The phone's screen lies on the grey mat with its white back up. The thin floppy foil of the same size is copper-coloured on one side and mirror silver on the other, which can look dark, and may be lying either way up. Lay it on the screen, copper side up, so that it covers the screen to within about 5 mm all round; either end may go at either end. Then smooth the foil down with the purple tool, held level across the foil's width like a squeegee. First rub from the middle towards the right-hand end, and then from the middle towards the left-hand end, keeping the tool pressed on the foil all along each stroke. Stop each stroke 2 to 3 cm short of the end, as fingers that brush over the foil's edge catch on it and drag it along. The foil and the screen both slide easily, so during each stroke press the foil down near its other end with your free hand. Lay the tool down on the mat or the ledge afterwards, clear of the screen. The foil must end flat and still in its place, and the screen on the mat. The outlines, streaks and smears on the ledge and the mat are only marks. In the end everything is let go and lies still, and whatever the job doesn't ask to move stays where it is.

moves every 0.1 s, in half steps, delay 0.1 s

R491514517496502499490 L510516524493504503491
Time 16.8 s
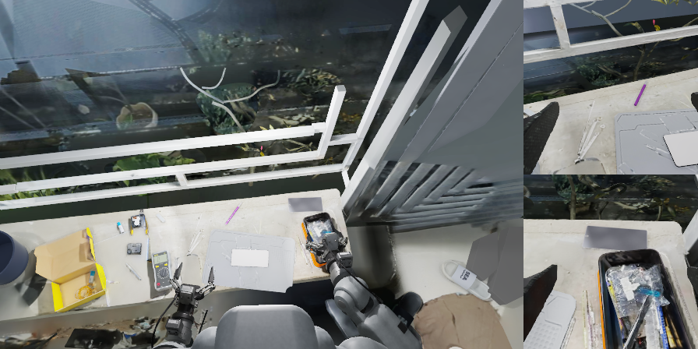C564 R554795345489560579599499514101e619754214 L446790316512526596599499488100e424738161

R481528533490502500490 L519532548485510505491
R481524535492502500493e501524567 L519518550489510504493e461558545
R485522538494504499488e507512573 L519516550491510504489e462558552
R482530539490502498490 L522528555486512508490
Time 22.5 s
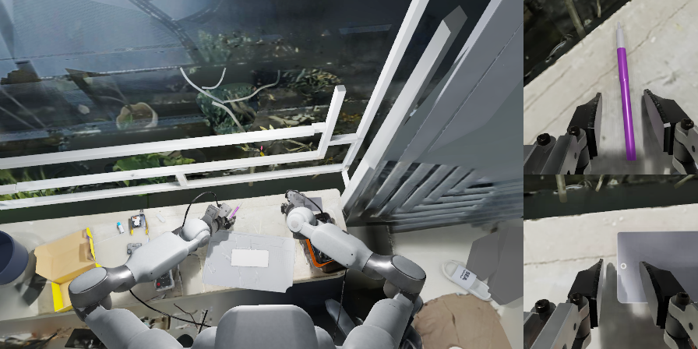C564 R530836386498586551600500503032e603753290 L470839376532581550584500445035e383744280

R500500500 L500500500500500500500
R500500500 L500500500
hold
hold
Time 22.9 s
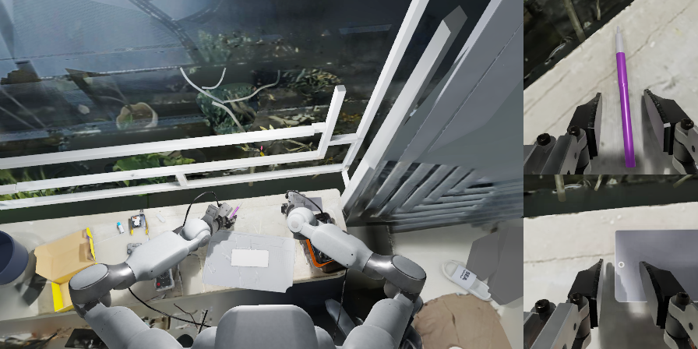C564 R531836386498586551600500503032e603752290 L470839377532580550584500446035e384742282

L500504498
L500504498
L498502498
R500506500
R498512500
R500516500
R498516498
R500514498e501492506
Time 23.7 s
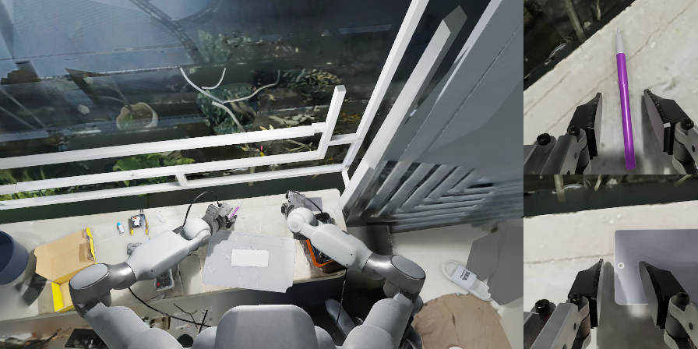C564 R531838387498586552600500503032e602753290 L470839377532580550584500446035e384742282

R498514498e500492508 Le498484510
R500514500 Le498482512
R500500500 L500500500
R500500500
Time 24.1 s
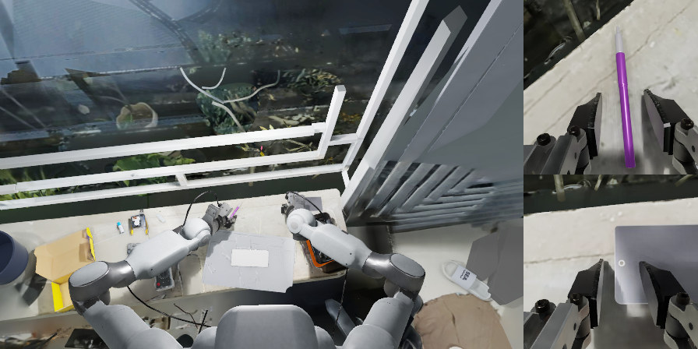C564 R531840387498585552600500503032e602752291 L470839376532581550584500445035e384740283

hold
hold
L500498500
R500500498
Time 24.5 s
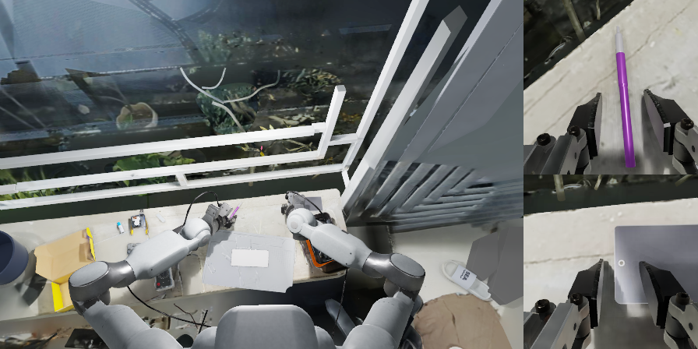C564 R531839387498586552600500503032e602751292 L470839376532581550584500445035e384740283

R500500498500500500468 L500498500500500500482
R500500500500500500468 L500498500500500500482
R498500500502500502480 L500498502500500500487
R498500500502500500492
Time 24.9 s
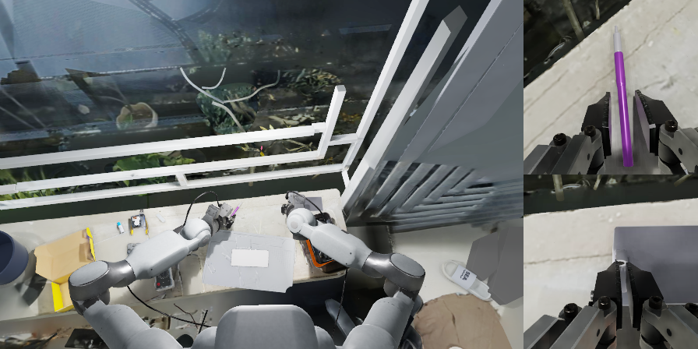C564 R531839387498586552600500503008e602751292 L471840376532581549584500445019e384740284

R500500498500500500492
R500500500500500500492
hold
L500498502500500500484
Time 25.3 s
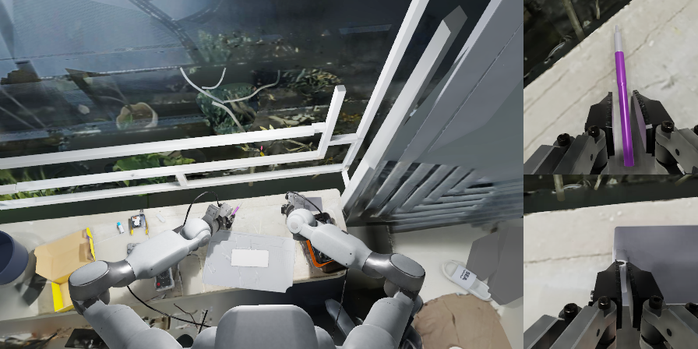C564 R531840387498585552600500503008e602752291 L470840376532581549584500445017e384740284

L500498500500500500484
L502498500500500500492
L502498500500500500494
L502498500500500500494
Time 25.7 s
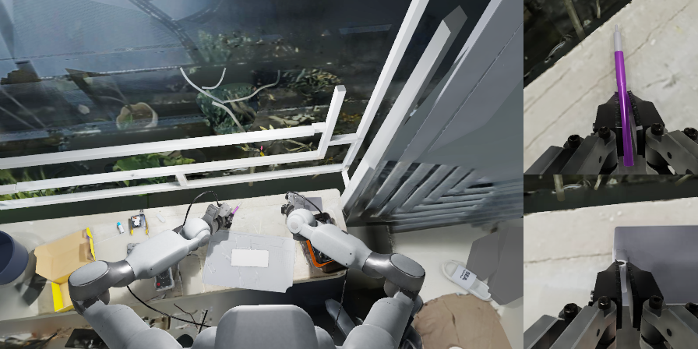C564 R531840387498585552600500503008e602752291 L470840376532581549584500446007e383740284

L502498500500500498494
hold
hold
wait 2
R506470499499500504492 L500486500
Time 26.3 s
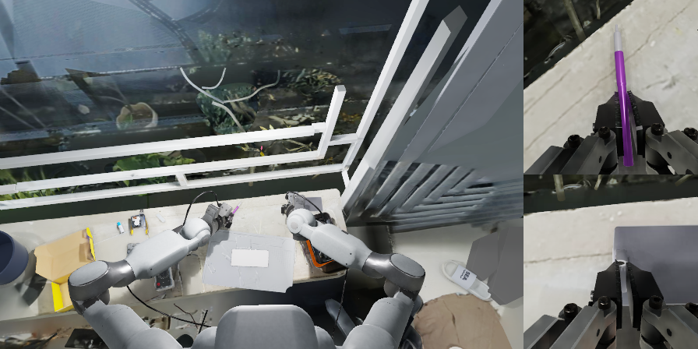C564 R531840387498585552600500503008e603751291 L470839376532581549584500446007e383739283

R513440498500500510492 L500472500
R518422503502500513492 L500462502
R507450503501500506492 L501474504
R504450503501500506492 L498478498502498502494
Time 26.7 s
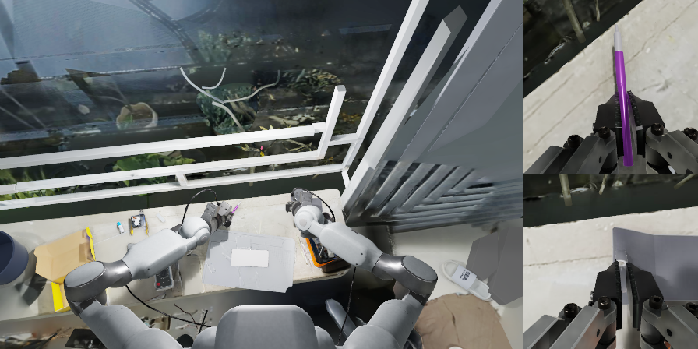C564 R533830386493585552600506503008e609747289 L470835376533581549584499445007e382737283

R505438497498498510492 L496476489500494502494e491478502
R514422503500500512492 L498468487500494500494e489472502
R494422497501500515492 L495468485500492502494
R476428487501500515492e523468494 L492470476498488502494
